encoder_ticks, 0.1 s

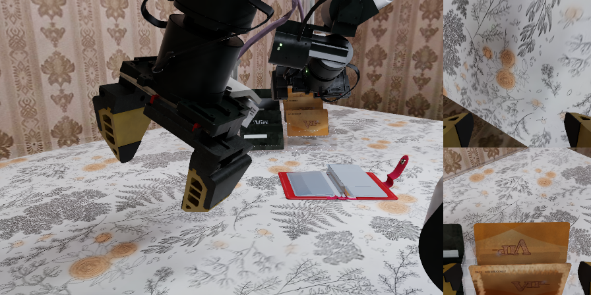R joints 42 126 94 -47 60 76, 426 -113 108, 65 -58 -48, -66 -75 2, 92. L joints 12 67 44 -43 -2 87, 254 366 109, 39 12 -91, -88 -24 -40, 75. Camera -8 536 228, 69 -65 -30, -69 -73 0
2530,3483,3119,1516,2735,2914,92,2188,2806,2547,1556,2028,3043,75

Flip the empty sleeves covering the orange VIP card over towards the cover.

2536,3471,3135,1479,2724,2930,91,2188,2806,2547,1556,2028,3043,76
